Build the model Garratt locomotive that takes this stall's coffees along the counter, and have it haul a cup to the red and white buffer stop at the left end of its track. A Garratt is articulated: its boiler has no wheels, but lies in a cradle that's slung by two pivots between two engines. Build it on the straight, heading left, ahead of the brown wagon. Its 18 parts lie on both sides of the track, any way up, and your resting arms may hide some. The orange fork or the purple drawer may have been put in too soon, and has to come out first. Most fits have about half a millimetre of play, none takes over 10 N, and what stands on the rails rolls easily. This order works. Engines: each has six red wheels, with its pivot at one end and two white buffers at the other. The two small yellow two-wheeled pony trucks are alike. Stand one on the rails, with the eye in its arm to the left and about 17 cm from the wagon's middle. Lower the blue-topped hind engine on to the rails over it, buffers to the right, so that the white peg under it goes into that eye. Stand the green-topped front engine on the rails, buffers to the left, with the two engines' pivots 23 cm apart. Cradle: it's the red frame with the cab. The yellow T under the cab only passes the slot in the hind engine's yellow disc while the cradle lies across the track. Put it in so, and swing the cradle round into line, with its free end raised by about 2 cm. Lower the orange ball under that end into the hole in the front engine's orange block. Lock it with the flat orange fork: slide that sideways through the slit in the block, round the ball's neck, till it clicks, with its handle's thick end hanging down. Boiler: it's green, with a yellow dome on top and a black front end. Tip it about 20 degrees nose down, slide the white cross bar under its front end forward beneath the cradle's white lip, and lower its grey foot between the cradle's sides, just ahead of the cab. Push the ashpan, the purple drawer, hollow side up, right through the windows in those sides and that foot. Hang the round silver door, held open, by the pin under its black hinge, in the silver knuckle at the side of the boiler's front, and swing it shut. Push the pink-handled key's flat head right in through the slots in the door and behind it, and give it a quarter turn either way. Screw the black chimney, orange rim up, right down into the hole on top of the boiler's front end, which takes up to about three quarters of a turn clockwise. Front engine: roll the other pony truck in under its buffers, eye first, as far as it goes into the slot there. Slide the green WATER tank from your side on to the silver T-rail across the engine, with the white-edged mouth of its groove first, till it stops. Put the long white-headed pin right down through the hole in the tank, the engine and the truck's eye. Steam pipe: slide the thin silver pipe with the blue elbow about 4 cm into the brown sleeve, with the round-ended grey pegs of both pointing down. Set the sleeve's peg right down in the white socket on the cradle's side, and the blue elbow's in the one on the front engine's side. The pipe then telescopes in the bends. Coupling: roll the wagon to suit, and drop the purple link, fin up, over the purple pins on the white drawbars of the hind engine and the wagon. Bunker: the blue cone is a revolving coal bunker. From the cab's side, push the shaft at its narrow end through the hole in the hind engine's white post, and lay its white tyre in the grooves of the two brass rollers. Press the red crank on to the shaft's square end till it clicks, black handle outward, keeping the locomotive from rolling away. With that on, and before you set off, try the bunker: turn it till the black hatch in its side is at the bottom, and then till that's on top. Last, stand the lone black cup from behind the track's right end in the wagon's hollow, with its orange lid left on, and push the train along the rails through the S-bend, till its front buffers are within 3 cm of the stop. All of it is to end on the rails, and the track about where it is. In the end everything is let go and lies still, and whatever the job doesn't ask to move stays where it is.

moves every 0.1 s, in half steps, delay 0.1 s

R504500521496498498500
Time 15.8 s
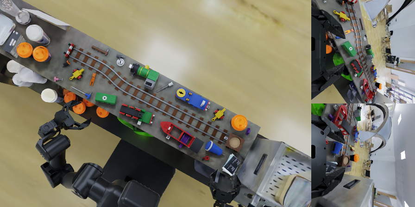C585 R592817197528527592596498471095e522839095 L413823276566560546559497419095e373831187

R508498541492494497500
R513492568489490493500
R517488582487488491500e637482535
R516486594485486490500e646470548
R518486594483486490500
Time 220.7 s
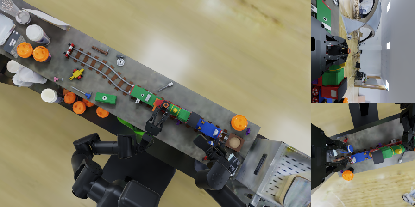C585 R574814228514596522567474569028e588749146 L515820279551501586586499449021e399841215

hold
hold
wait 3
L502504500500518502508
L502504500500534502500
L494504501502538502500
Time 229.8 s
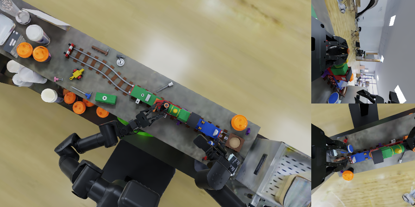C585 R574814228514596522567474569028e588749146 L516819278587499549549498413021e381833212

L493510509502536502500
L495510510502536502500
L495510510502534504500e505488531
L495510510500534504500e515492532
L497508510500534502500
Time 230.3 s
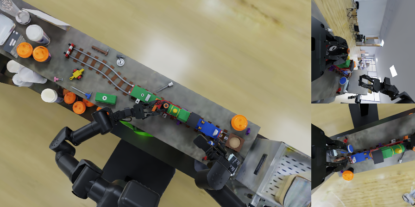C585 R574814228514596522567474569028e588749146 L515820277599498516516499401021e378826221

L497508510500536502500
L497508510500536502500
L499508510500536502500
L499508508500536502500
L501508508500536502500
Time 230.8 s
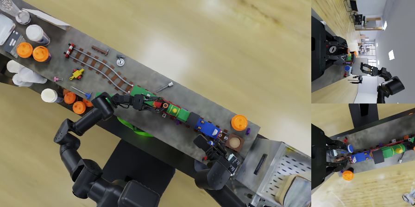C585 R574814228514596522567474569028e588749146 L515820277598498482482499402021e386825232

L501508508500536502500
L501506506500536502500
L501506506500536502500
L503506506500536502500e586492541
L503506506500536502500e592484542
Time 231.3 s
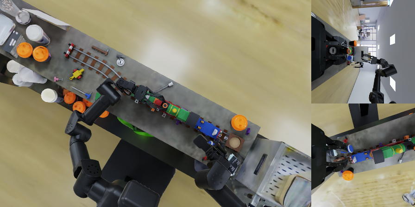C585 R574814228514596522567474569028e588749146 L514820276586498450450500414021e401822243

L503504506498536502500
L504506504500522502515
L506504505500504502515
L500502502500500500512
L498502502500500500505
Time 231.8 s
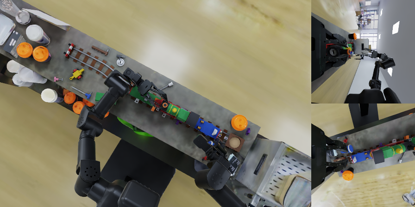C585 R574814228514596522567474569028e588749146 L515820276575499434434499425033e415819250

L498502502
hold
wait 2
L500502502500484500500
L500500502500468500500
L492504497500464502500
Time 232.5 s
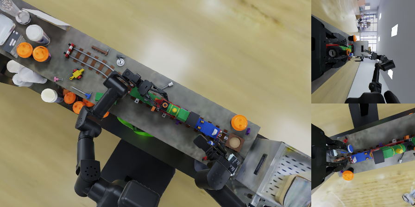C585 R574814228514596522567474569028e588749146 L516820278580498441441500420036e411821248

L493506493498464502500
L495506493498464502500
L495508493500464502500
L495508493500464500500
L495506491498464500500
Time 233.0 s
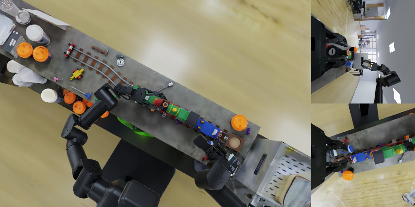C585 R574814228514596522567474569028e588749146 L516820279597499475475500403036e391825235

L495506491498464502500
L495506493500464502500
L495506491500480502495e482516460
L497506490500496502495e498512480
L498500498498500498495
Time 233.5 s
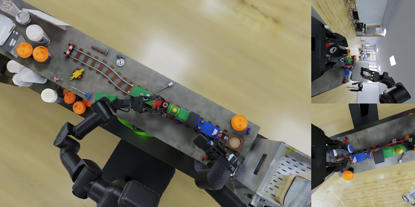C585 R574814228514596522567474569028e588749146 L515820278600500498498499400034e383828226

L498500500500500498495
L500502500500500500495
L500504500500500502495
L500504500498500500495
L500500500500500500495
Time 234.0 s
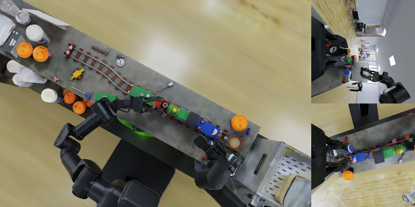C585 R574814228514596522567474569028e588749146 L515820278600499498498499400026e383828225

L500500500500500500495
L500502502500500500495
L500502502500500500495
L498502502500500500495
L500502502500500500495
